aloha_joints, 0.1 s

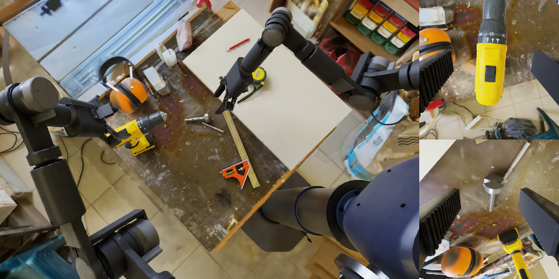R joints -62 104 80 -79 17 96 150, 519 13 93, 10 46 -88, -75 61 23, 58. L joints -158 -79 131 -54 -65 104 74, 626 286 276, -11 -33 -94, -96 27 2, 73. Camera 311 254 1087, 14 -13 -98, -70 -71 0
[-2.750, -1.385, 2.289, -0.937, -1.137, 1.815, 1.289, 0.98, -1.089, 1.818, 1.398, -1.384, 0.297, 1.670, 2.622, 0.78]

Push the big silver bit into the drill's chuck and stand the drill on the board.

[-2.756, -1.385, 2.270, -0.928, -1.113, 1.829, 1.364, 1.00, -1.104, 1.838, 1.408, -1.395, 0.278, 1.669, 2.674, 0.81]
